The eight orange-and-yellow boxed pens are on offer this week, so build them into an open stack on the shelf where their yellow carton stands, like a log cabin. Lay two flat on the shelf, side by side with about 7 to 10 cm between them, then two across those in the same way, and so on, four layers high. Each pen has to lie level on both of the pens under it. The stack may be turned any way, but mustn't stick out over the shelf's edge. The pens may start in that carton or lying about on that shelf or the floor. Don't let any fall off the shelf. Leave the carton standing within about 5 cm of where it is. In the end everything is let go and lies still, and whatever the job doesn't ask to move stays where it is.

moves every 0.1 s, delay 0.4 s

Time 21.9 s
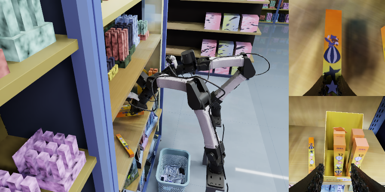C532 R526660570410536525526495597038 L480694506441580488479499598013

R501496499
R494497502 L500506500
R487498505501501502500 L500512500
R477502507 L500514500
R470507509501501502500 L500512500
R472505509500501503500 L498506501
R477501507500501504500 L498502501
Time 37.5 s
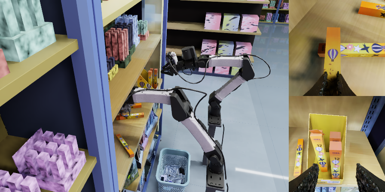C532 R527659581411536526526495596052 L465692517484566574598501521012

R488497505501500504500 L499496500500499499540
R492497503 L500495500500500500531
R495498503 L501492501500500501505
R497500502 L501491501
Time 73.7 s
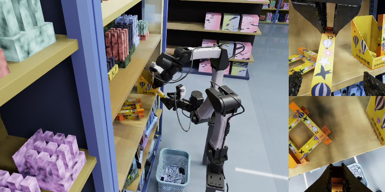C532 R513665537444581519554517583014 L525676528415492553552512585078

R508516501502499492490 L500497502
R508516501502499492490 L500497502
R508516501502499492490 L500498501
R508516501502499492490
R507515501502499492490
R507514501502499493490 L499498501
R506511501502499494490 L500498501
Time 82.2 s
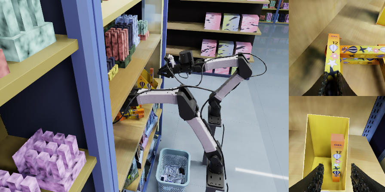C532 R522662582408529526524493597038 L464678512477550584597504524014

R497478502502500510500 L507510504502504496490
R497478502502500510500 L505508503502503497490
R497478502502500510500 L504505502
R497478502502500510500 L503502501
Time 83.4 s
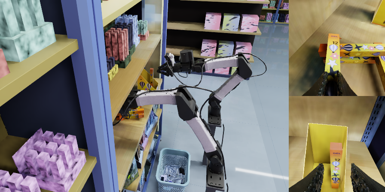C532 R521658582406523526525493597038 L465681513482549585598501521014

R500491500500500504500
R500491500500500504500
R499491500500500504500
R500492500500500503500
R500494500
R500495500
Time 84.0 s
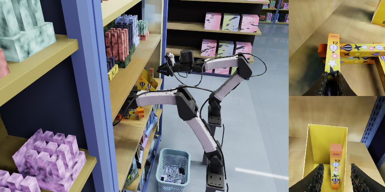C532 R521658582406523526525493597038 L466681513482548586598500521014

R500495500
R500495500
R500495500
R500495500
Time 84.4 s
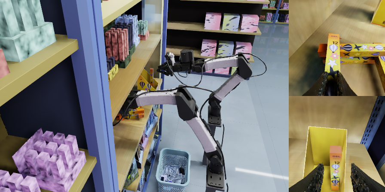C532 R521657582406522526525493597038 L466681513482548586598500521014

R500496500
R500496500
R500496500
R500497500
R500497500
R501497500
R501497500
R500497500
R500497500
R500497500
R501497500
R493500501500499502500 L500500503501500499490
R486503501 L500502507502500499490
R475511504 L500502506
R468519506500499501500 L499502503
R471517506 L499499503502499499540
R477509505501499503500 L500499502501499498540
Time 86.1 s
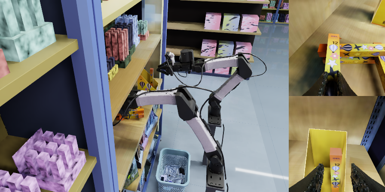C532 R520656583405519525525493597038 L465681513482548586598501521014

R485502502502499504500 L500499502501499498530
R488500501502499504500 L500498502
R492501499 L499498501501500500500
R494503499 L499498500
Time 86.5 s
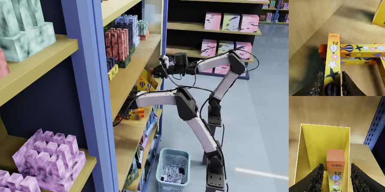C532 R512663585406521525525494597038 L465681514481547586598501521039

R496504499500499499469 L499498500
R497506498500499498469
R497507498500499498487
R497507498500499498494
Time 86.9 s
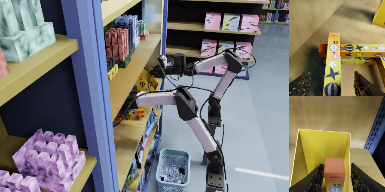C532 R509662586405516526525493597038 L465682514481547586598500521056

R498492498500499499494
R500477497500500500494
R500475497
R501466497
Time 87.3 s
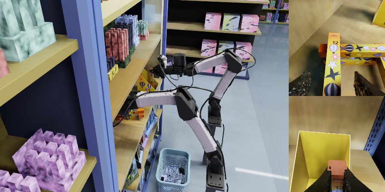C532 R509662586405516525524493597014 L465682514481547586598500521056

R503464498
R504459496498500498490 L501488501
R506456494496499498490 L502477502500500498500
R518464492490498497490 L504462500502500500500
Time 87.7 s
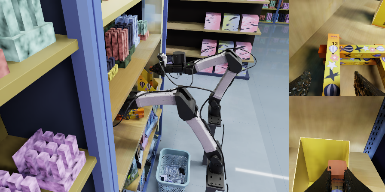C532 R509656586404514525524493597014 L465681514481546587598500521056

R528476490484496495490 L506453499503500502500
R529489489483496494490 L509463497503500501500
R530494484479495495490 L515468498508501503500
R529497476476494495490 L520466499513502506500
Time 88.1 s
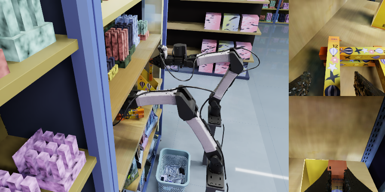C532 R509644585404512525524495597014 L465678514481546587598501521056

R522507469473493495490 L532464505516503508500
R516512465471493496490 L536459510518504511500
R505513468472494499490 L539457511518505511522
R497513470473495501490 L542457512518505511522
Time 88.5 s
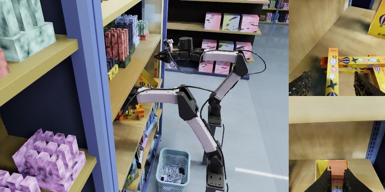C532 R518638582403517518520513597014 L468673515482541590598499520056

R496513479479497500490 L533461511514504510511
R491512483480499502490 L535463510514504509500
R487511485480500503490 L536465509514503509500
R487511487483500503490 L534471507511503507500
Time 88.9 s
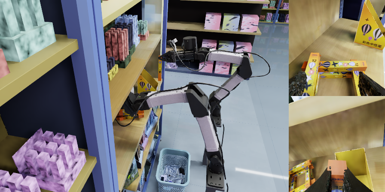C532 R521639574402520508515538591014 L479668516484526595599499517077

R483512488482500503490 L537469509512504507500
R480514487480501504490 L538468510514504507500
R483511489484501504490 L532474507511503506500
R483511490484501504490 L529475511512503506500
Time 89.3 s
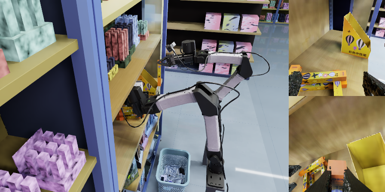C532 R519643568402520502513553584014 L489665519487516598599500513077

R482508491484502506490 L527476513513503506500
R479508490485501505490 L523488521514504502500
R479510490486501504490 L516495527514504500500
R486504495491502504490 L505492535515505501500
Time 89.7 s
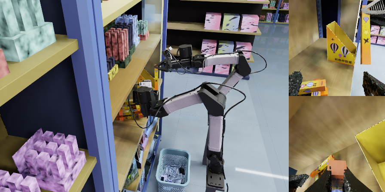C532 R515648564402519497510568573014 L499662522493507600600500507077

R492501498495502503490 L497495539514505499500
R496499500498502502490 L495489533513503500500
R497501500 L494478529511500503500
R497503500 L494474525509497504500
